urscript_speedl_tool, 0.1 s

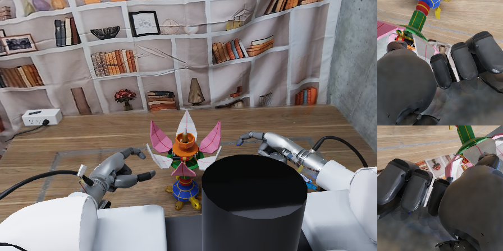R 153 592 660, -85 52 6, 1 13 -99, 64, tips -40 -136 230, -36 -209 230, -7 -148 128, 12 -151 122, 32 -151 116. L -118 597 616, 71 58 40, -49 0 87, 59, tips -49 135 234, -49 204 233, -12 147 136, 10 150 133, 29 151 125. Camera 813, 0 59 81, 100 0 0

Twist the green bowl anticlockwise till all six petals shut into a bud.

speedl(in_tool([0.023, -0.012, 0.045, 0.00, -0.15, 0.28]), a=5) # right
rq_move(79) # right
set_thumb([0.000, 0.000, 0.000]) # right
set_index([0.000, 0.000, 0.000]) # right
set_middle([0.000, 0.000, 0.000]) # right
set_ring([0.000, 0.000, 0.000]) # right
set_little([0.000, 0.000, 0.000]) # right
speedl(in_tool([0.022, 0.020, 0.095, -0.02, -0.10, 0.12]), a=5) # left
rq_move(91) # left
set_thumb([0.000, 0.000, 0.000]) # left
set_index([0.000, 0.000, 0.000]) # left
set_middle([0.000, 0.000, 0.000]) # left
set_ring([0.000, 0.000, 0.000]) # left
set_little([0.000, 0.000, 0.000]) # left
